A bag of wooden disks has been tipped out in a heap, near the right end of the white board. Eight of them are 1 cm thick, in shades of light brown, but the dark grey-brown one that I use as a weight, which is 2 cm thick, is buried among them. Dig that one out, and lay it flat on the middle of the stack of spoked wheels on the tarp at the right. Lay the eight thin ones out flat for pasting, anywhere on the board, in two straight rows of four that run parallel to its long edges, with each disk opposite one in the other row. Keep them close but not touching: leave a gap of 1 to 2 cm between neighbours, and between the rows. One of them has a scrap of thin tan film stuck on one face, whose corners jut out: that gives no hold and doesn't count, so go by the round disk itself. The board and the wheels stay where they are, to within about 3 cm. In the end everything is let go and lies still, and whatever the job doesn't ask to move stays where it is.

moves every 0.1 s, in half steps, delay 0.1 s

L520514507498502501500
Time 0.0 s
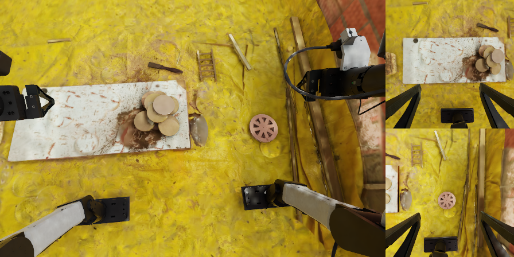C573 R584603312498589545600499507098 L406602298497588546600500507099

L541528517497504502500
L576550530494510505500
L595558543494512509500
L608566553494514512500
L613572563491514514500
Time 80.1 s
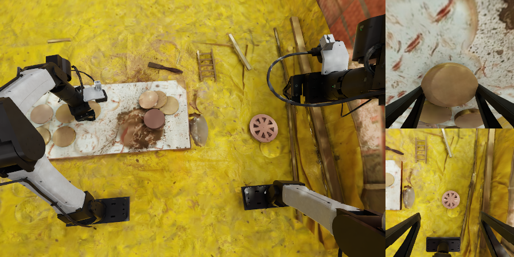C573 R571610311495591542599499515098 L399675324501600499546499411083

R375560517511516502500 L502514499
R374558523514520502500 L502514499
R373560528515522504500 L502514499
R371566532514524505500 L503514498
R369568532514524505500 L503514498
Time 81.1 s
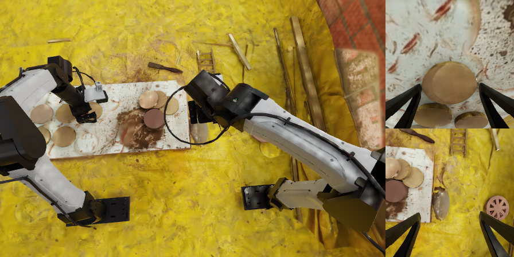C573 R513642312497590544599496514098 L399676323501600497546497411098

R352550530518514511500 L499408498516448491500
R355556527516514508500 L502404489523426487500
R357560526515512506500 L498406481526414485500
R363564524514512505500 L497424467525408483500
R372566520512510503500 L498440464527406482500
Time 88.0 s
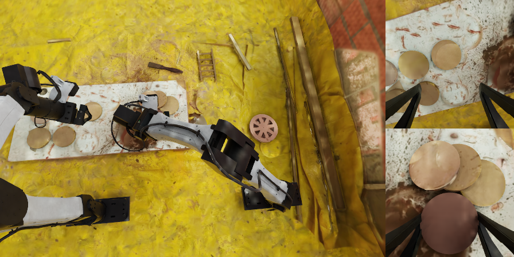C573 R467676317497586551600499508084 L400656312506597525598499481098

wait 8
R497482502
R498468501
R497440502501502502490
R500420500501504502490
R527400499501508502490
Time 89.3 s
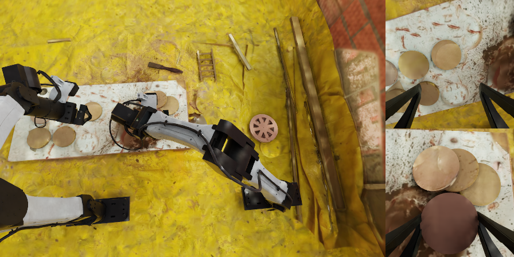C573 R466671317498586551600498508084 L400656312506597525598499481098

R556390498501512502490
R608406493500518500490
R645424493501522502490
R672460495503528500490
R667482501504530502490
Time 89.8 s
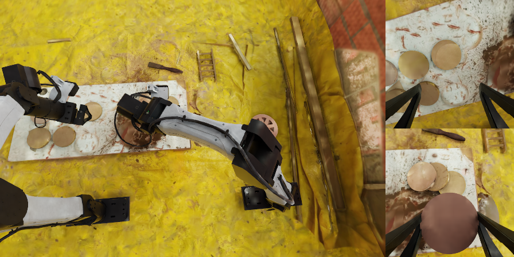C573 R486657314504587549600496499084 L400656312506597525598499481098

R655496503506528505490
R649502505509528506490
R652502505510530507490
R649500508510530507490
R650502506512530506490
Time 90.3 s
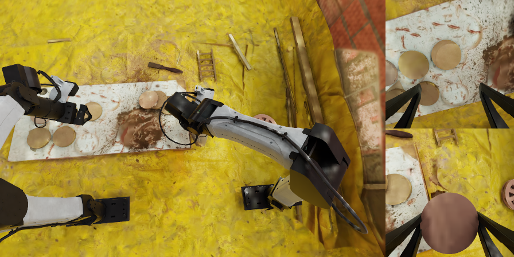C573 R520659313514588546598495479084 L400656312506597525598499481098

R652504505511528504490
R652510502510526503490
R652512502508524501490
R650520502507520500490
R647526499504516499490
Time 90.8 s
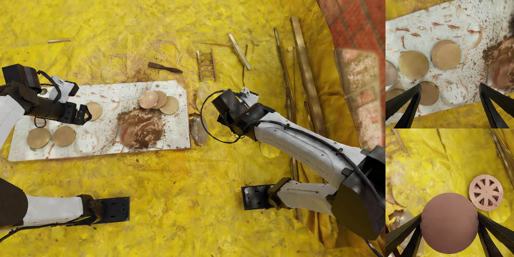C573 R554661312524586544590497457084 L400656312506597525598499481098

R634534498504510499490
R621538501506506501490
R592546505506500501490
R570550510506496501490
R532550516508492501490
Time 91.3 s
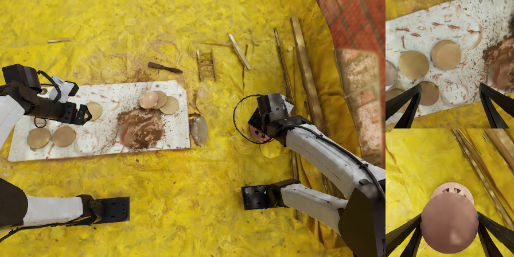C573 R581670309530587539583496444084 L400656312506597525598499481098

R509552518508490501490
R496536515507490502490
R495518514507494502490
R495502514508494501490
R497502510506496501490
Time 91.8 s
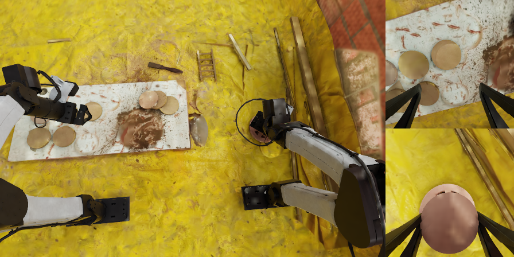C573 R582676311528587541585498447084 L400656312506597525598499481098

R498504504
R498506501
R500506500
R500506497
R502504499
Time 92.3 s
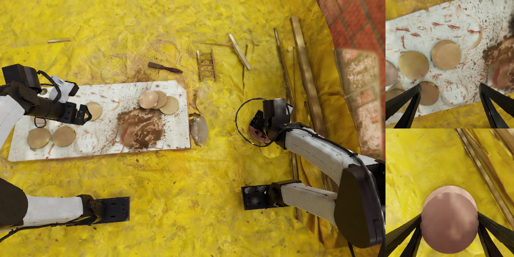C573 R582676311528586543585499448084 L400656312506597525598499481098

hold
hold
hold
hold
R502516496 L522502509500510500500
R505532494 L542504519498518501500
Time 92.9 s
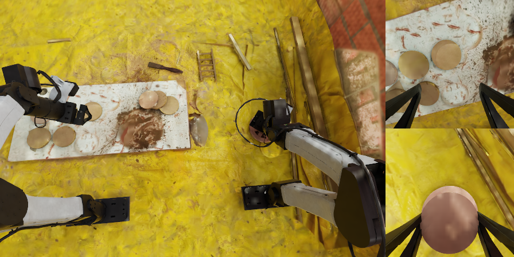C573 R582677311527586543586499448084 L400656312506597525598499481098

R504532495 L578508534496538501500
R501520502 L605514546493556500500
R497500512507500500490 L613522547488570501500
R498496511507500500490 L614524541486578501500
R499498506 L611522537486582501500
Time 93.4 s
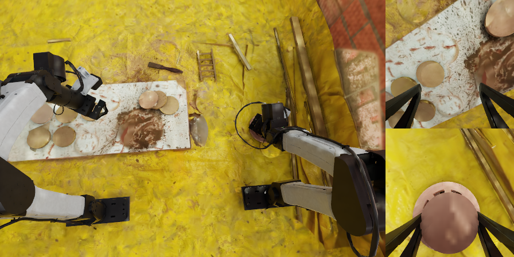C573 R583681310528586543585498448084 L418657322511597520586501449098

L610520532484584499500
R500498503502500499515 L613522527483586498500
R500498503500500500515 L614526524482586499500
R501474502500500500511 L620530522482584499500
R502450499 L624534521479582499500
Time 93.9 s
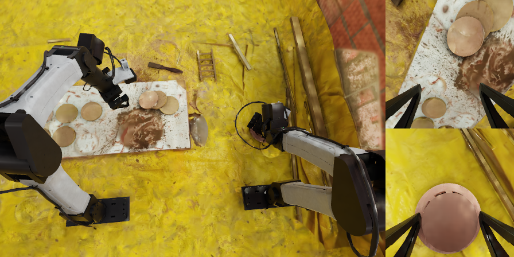C573 R583681310528586543585499448098 L441658334517598509548500412098

R498402501499488498500 L603542510480564497500
R498366504498478501500 L580550497482548499500
R500344497493462500500 L540542477482528499500
R499344483484450499500 L516530478484514499500
R494352469476438498500 L504518482486506498500
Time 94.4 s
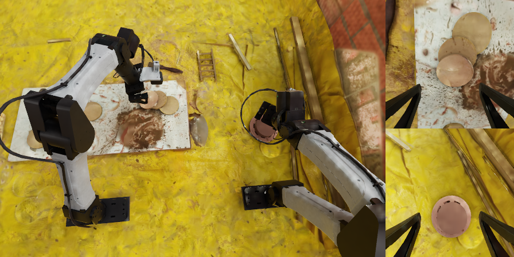C573 R584654316522582553591502458098 L456663339517599500519496402098

R491358464472430499500 L504514485489504498500
R489360463473428501500 L504518485490502497500
R487360462476428501500 L504522482489502498500
R481440465477438503500 L502522483489502498500
R475520464477448503500 L501520484490502497500
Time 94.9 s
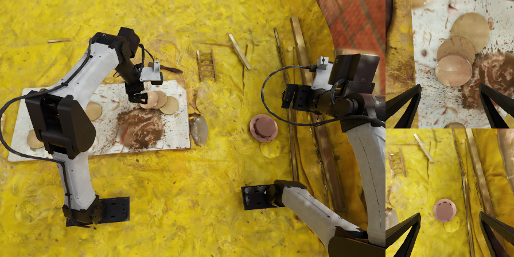C573 R587621317508584554600496492098 L456664338518598497518494402098

R474558462476464505500 L502512489493500498500
R479542473484478505500 L501502494
R486508488495488506500
R488500494499492506500
R490500493499494506500
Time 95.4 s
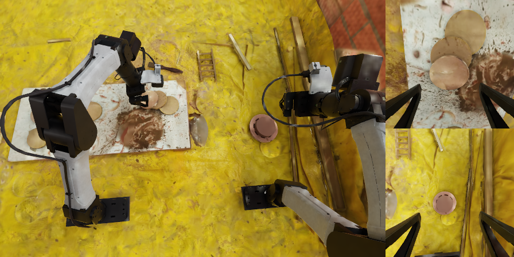C573 R585629313501589546600496505098 L457665337519598494517491402098

R490500493499496506500
R491500492
R494500492
R498500494
R499498496
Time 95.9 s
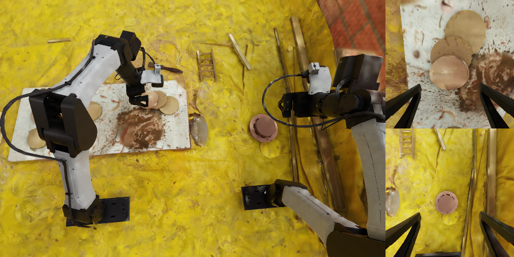C573 R584629312498589546600499507098 L457665337519598494517491402098

hold
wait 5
L503514500500502503500
L506528501499504506500
L507536500
L508544501
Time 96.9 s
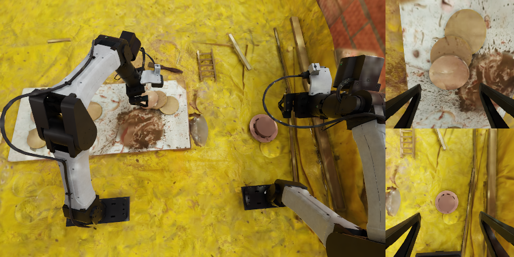C573 R584628312498589546600499507098 L457667337519598494518490402098

L507542502
L509536506
L511538504
L512542503
L511536502
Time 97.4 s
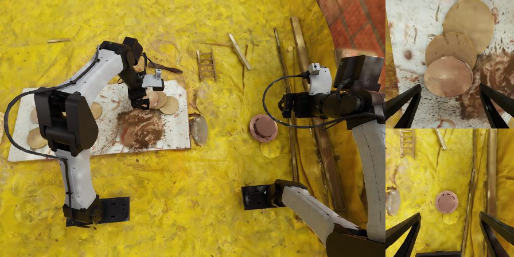C573 R584628312498589546600499507098 L457673336518598492517489402098

L509524506
L507514510505502504500
L506512508
L506512505
L505510504
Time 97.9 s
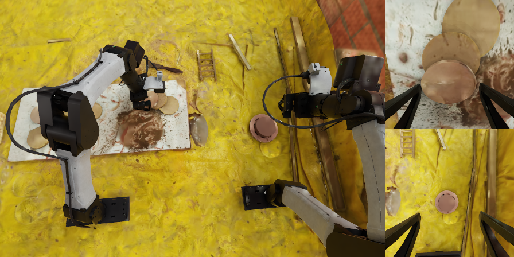C573 R584628312498589546600499507098 L457674336518598493517490402098

L506510501501502504494
L503508500500502503494
L500506500501500502481
L498500501500500500484
L498496501500500500491
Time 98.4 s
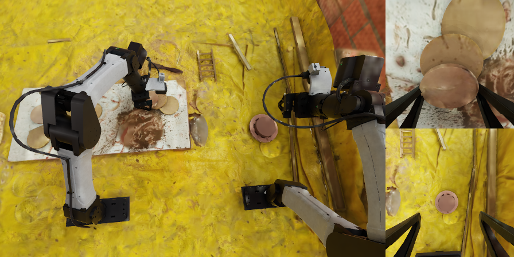C573 R584628312498589546600499507098 L458676336516598493516491402084

L498496501500500500493
L498496501500500500494
L498496501500500500494
L500496500
L500496500
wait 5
L501496502
L502496503
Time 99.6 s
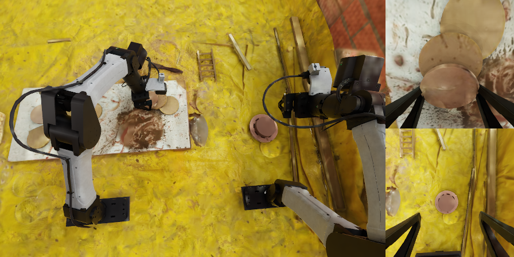C573 R584628312498589546600499507098 L458676336516598493517490402084

L501498504
hold
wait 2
L500486500
L498472501
L490448497500498500490
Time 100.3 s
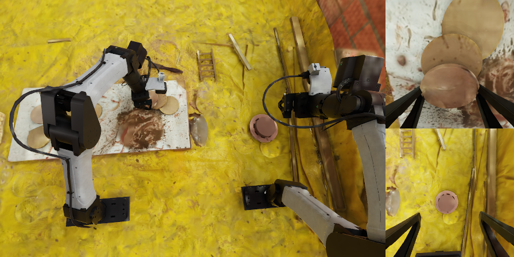C573 R584628312498589546600499507098 L458675336516598493516491402084

L484432492500494500490
L451434469498488504504
L420434450500480507500
L387444430503470510500
L367460420505464514500
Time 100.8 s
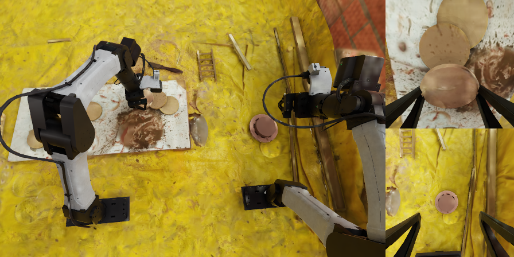C573 R584628312498589546600499507098 L449667329514599491523488404084

L364482423506460515500
L364496427508458517500
L367502430509458518500
L367502430510458520500
L375504434510462520500
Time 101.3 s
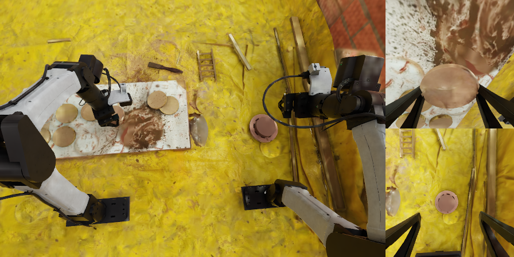C573 R584628312498589546600499507098 L423667311506599491549489414084

L381508440511466517500
L400518448509474516500
L413524455508482514500
L442532474507490510500
L463534488509496508500
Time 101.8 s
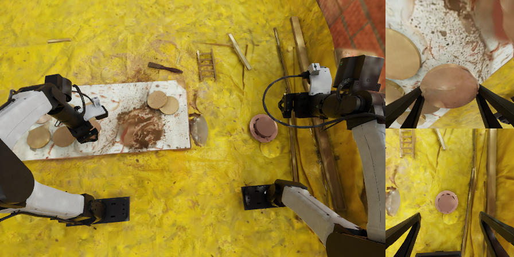C573 R584628312498589546600499507098 L404672298500600492566494425084

L480522500509500506500
L490512503508502504500
L490504503507502502500
L492502499
L492502493
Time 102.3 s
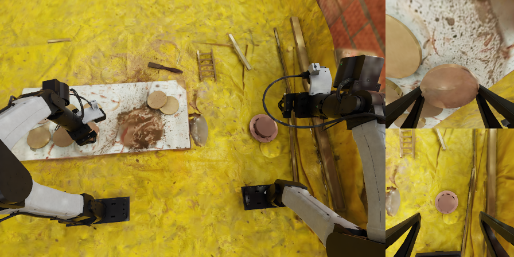C573 R584628312498589546600499507098 L402674299499600495566497425084

L494502492
L495502494
L496496498
L498494501
L498494501
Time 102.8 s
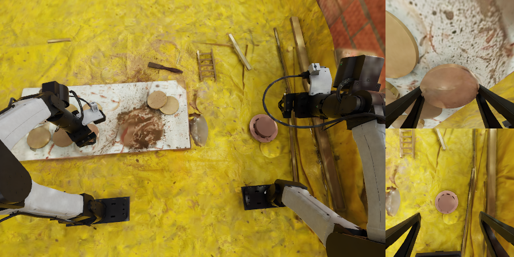C573 R584628312498589546600499507098 L402675298499600495565497424084

hold
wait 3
L501508502
L502518503
L504520502
L504520502
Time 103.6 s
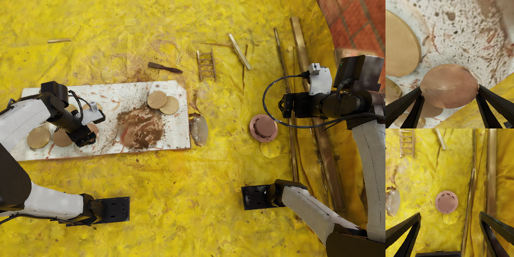C573 R584628312498589546600499507098 L401675299498600497565499424084

L504516502
L503514500
L504514499
L503514498
L505514496
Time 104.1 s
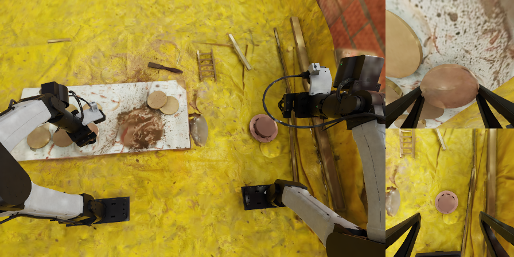C573 R584628312498589546600499507098 L401676299498600498565500424084

L505514496
L503510498
L503504500
L503500500498498501516
L501500502500498500516
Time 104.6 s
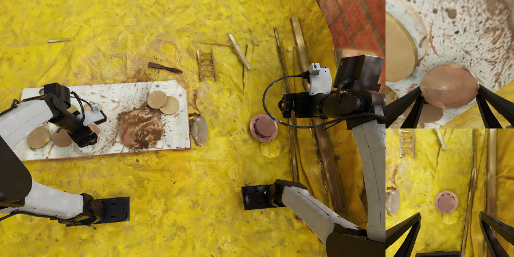C573 R584628312498589546600499507098 L401677299498600496566498425088

L500474500500500500511
L501448502
L509402506500512497500
L515360516505522496500
L559364538505538494500
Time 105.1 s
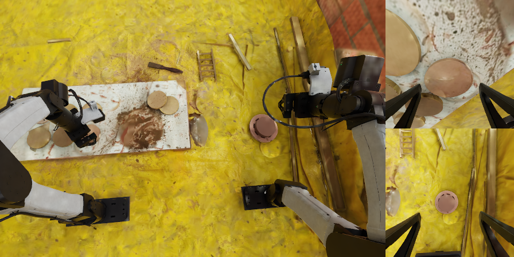C573 R584628312498589546600499507098 L401668301498600496564498423098

L603390547502550489500
L641446554495560484500
L654488557493562480500
L648514563491562482500
L646518570495562481500
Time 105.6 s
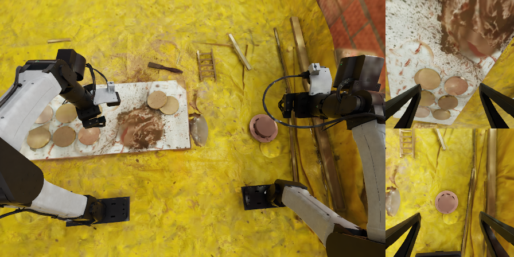C573 R584628312498589546600499507098 L425657315502600498531497405098

L646512580500562480500
L647510582501560479500
L644512577501556482500
L640516569499552483500
L611522547496538485500
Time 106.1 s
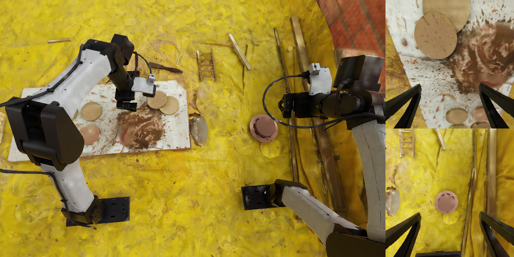C573 R584628312498589546600499507098 L454663334509600498493499400098

L585528529494528489500
L544518505492516493500
L519504498494508495500
L507492492495504494500
L506488495498504494500
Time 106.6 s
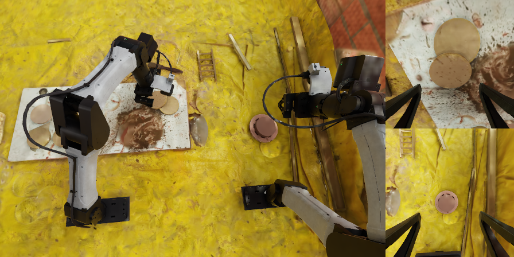C573 R584628312498589546600499507098 L464668338511599495482497402098

L508490497498504494500
L506490498498502494500
L506490498498502494500
L504494499
hold
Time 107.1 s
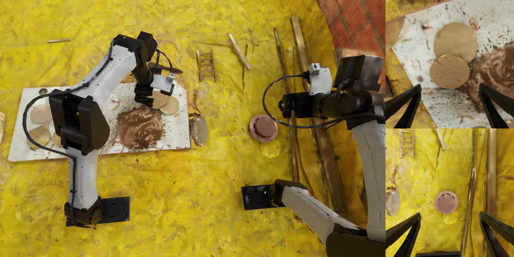C573 R584628312498589546600499507098 L465666337513599494481497402098

hold
hold
L497502502
L497502502
L497502502
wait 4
L503516500500500497500
L504532502502500496500
L506540501
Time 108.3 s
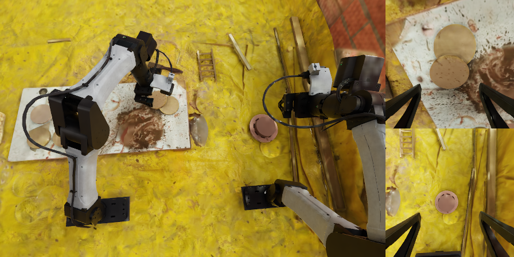C573 R584628312498589546600499507098 L466667337515599494481497402098

L507542500
L510530503
L508528501
L509536496
L510542493
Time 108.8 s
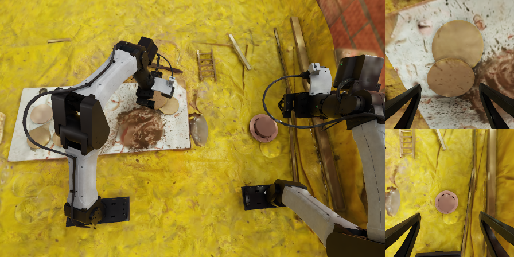C573 R584628312498589546600499507098 L466673338515599495481498402098

L510534493
L509524496
L509514496
L511512494
L508510491499500498496
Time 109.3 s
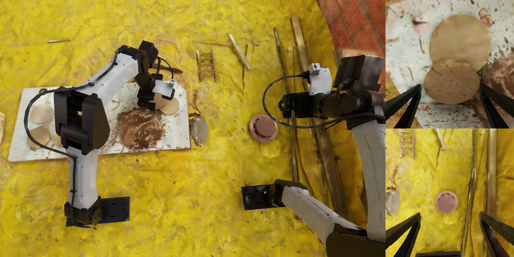C573 R584628312498589546600499507098 L466676338516599495481498402098

L508510491
L506508491497500500495
L505502496
L504500499500500500483
L503500498500500500484
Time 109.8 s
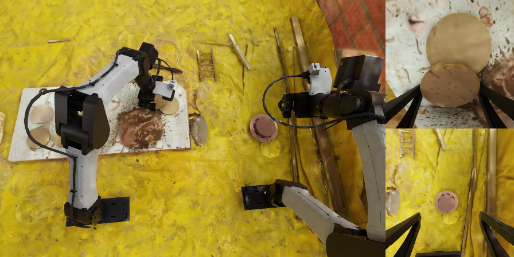C573 R584628312498589546600499507098 L466677337516599494481498402086

L503500498500500500491
L502500499500500500494
L502500499500500500494
L502498499500500500494
L502498499500500500504
hold
L500484497
L499470498
L490444497
L482418496500498503500
L442412494503492508500
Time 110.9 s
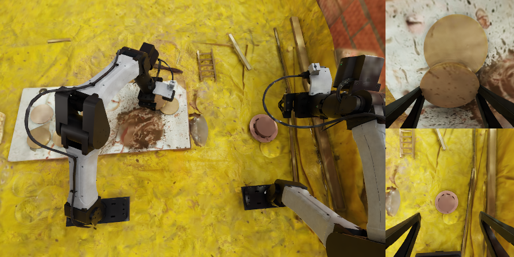C573 R584628312498589546600499507098 L466675336515599492481495402084

L405416487506488511500
L359436474508480517500
L327456471510476523500
L325476477512476526500
L338488488515480526500
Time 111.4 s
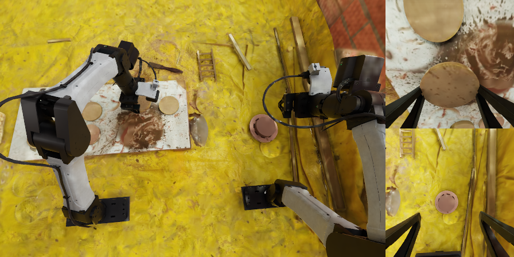C573 R584628312498589546600499507098 L444669327509599491495491401084

L365498497517486522500
L382506500516492521500
L416512509516496515500
L443516518517500512500
L467500523514502509500
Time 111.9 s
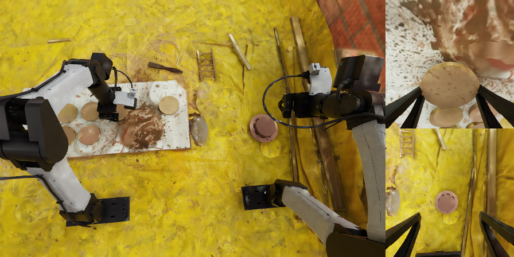C573 R584628312498589546600499507098 L426676323501600492504492400084

L475486524513502508500
L477480523512502506500
L476478515510502507500
L477478513508502507500
L476478511508500507500
